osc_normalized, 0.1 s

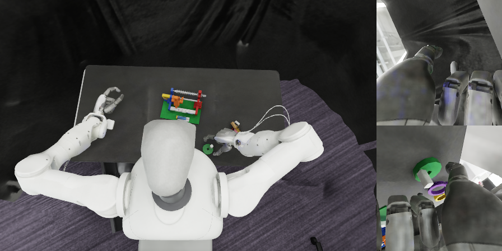R 241 -192 38, -25 43 -87, -86 -51 0, 72, tips -49 -59 201, -46 -143 198, -17 -77 100, 3 -78 93, 23 -84 83. L 491 276 185, 52 -84 -18, 77 55 -34, 30, tips -45 75 198, -43 114 198, -20 75 101, 1 77 96, 18 80 85. Camera -9 -42 1240, 30 -2 -95, -2 -100 1

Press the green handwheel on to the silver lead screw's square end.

[0.000, 0.000, 0.000, 0.000, 0.000, 0.000, -0.54, 0.000, 0.000, 0.000, 0.000, 0.000, 0.000, 0.000, 0.000, 0.000, 0.000, 0.000, 0.000, 0.000, 0.000, 0.000, 0.000, 0.000, 0.000, 0.000, 0.000, 0.000, 0.33, 0.000, 0.000, 0.000, 0.000, 0.000, 0.000, 0.000, 0.000, 0.000, 0.000, 0.000, 0.000, 0.000, 0.000, 0.000]
